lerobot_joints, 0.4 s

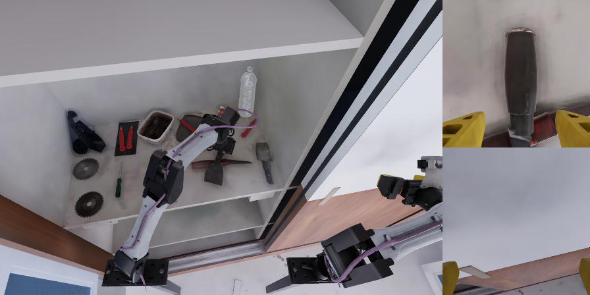R joints -73 68 78 -76 -54 -59, 191 -480 310, 84 1 -54, -2 -100 -4, 94. L joints -35 138 125 -58 -8 -15, 462 20 77, 35 -6 -94, -30 -95 -5, 55. Camera -109 35 906, 57 -2 -82, -1 -100 1
{"right_j1.pos": -73.1, "right_j2.pos": 67.7, "right_j3.pos": 77.7, "right_j4.pos": -76.5, "right_j5.pos": -53.6, "right_j6.pos": -58.6, "right_grip.pos": 100, "left_j1.pos": -34.8, "left_j2.pos": 138.3, "left_j3.pos": 125.1, "left_j4.pos": -58.1, "left_j5.pos": -8.5, "left_j6.pos": -15.0, "left_grip.pos": 59}

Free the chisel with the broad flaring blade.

{"right_j1.pos": -73.1, "right_j2.pos": 67.7, "right_j3.pos": 77.7, "right_j4.pos": -76.5, "right_j5.pos": -53.6, "right_j6.pos": -58.6, "right_grip.pos": 100, "left_j1.pos": -34.7, "left_j2.pos": 142.7, "left_j3.pos": 128.6, "left_j4.pos": -57.1, "left_j5.pos": -8.4, "left_j6.pos": -15.0, "left_grip.pos": 59}
